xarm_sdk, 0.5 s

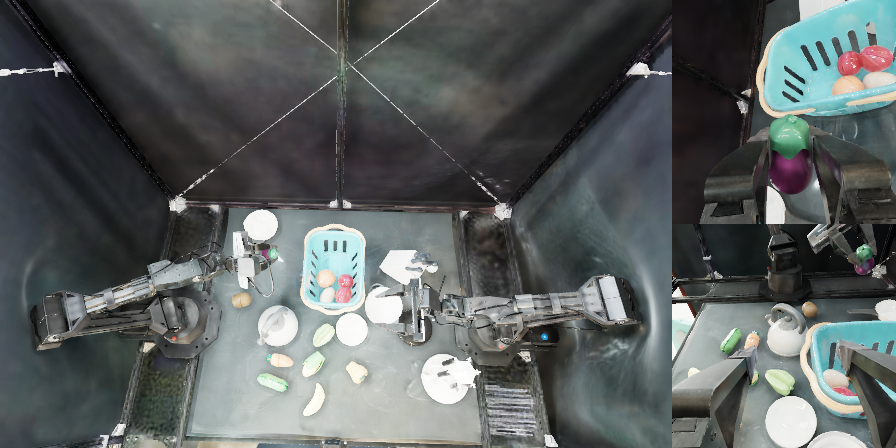R -1 -108 272, 0 98 -18, 100 0 1, 62. L 161 179 235, 40 -78 -48, -85 -12 -51, 24. Camera -213 -3 1241, 42 1 -91, 2 -100 0
right.set_servo_cartesian([-1.1, -108.3, 272.2, 178.1, -79.7, 92.0])
right.set_gripper_position(846)
left.set_servo_cartesian([160.5, 179.5, 234.9, -133.4, -45.2, -119.0])
left.set_gripper_position(328)

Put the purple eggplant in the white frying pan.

right.set_servo_cartesian([-0.1, -108.1, 268.5, 178.4, -79.2, 91.5])
right.set_gripper_position(850)
left.set_servo_cartesian([211.3, 205.5, 215.7, -136.9, -29.1, -115.3])
left.set_gripper_position(0)
